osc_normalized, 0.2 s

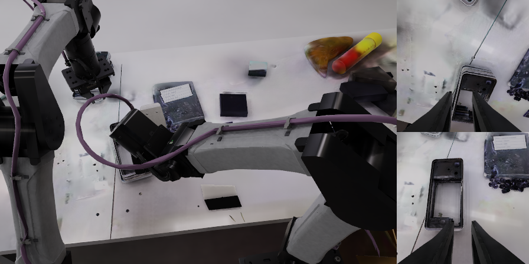R 275 38 120, 66 18 -73, 20 -98 -6, 19. L 434 162 138, 3 1 -100, 41 -91 0, 22. Camera -123 -8 706, 59 -9 -81, -14 -99 0

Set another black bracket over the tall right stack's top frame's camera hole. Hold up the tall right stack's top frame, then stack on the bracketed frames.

[0.003, 0.000, -0.008, 0.003, 0.000, -0.004, 0.58, 0.000, 0.000, 0.000, 0.000, 0.000, 0.000, 0.50]
